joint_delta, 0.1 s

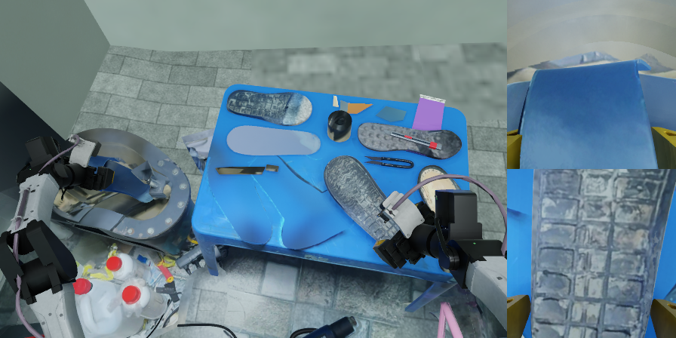R joints 1 97 53 -20 -18 -40, 370 -249 222, 41 33 -85, 70 -71 6, 82. L joints 25 168 140 -37 19 38, 580 530 77, 49 -11 -86, -27 -96 -3, 74. Camera 151 -8 1030, 41 8 -91, 3 -100 -7

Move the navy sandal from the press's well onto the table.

R455465493513432465494 L505468481503511564493
